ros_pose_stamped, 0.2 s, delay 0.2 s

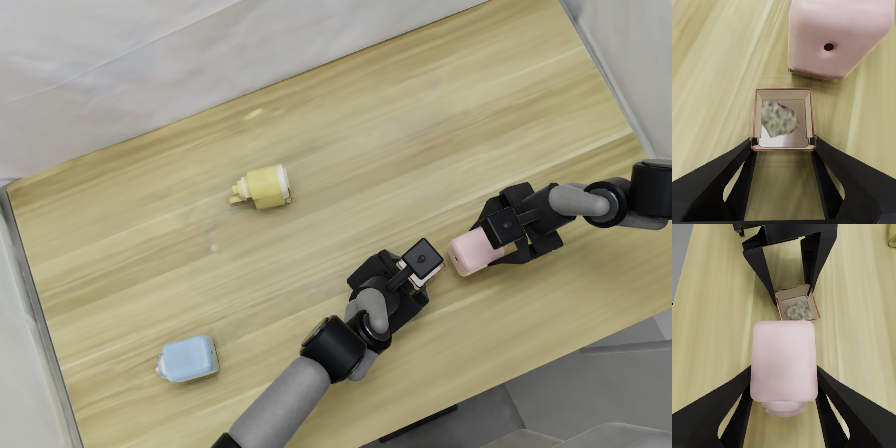R 278 -142 73, -2 63 -78, 100 4 0, 53. L 286 -26 21, 19 -63 -75, -96 -29 -1, 52. Camera 197 131 945, 22 -9 -97, -39 -92 0
right_pose: {position: {x: 0.2784, y: -0.1424, z: 0.0731}, orientation: {x: -0.653, y: -0.679, z: -0.234, w: 0.239}}
right_gripper: {position: 0.0529}
left_pose: {position: {x: 0.2861, y: -0.0258, z: 0.0209}, orientation: {x: 0.751, y: -0.559, z: 0.283, w: 0.207}}
left_gripper: {position: 0.0524}

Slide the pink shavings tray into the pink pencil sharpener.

right_pose: {position: {x: 0.2785, y: -0.1424, z: 0.0732}, orientation: {x: -0.654, y: -0.679, z: -0.233, w: 0.239}}
right_gripper: {position: 0.0476}
left_pose: {position: {x: 0.2811, y: -0.0328, z: 0.0225}, orientation: {x: 0.751, y: -0.559, z: 0.282, w: 0.209}}
left_gripper: {position: 0.0470}
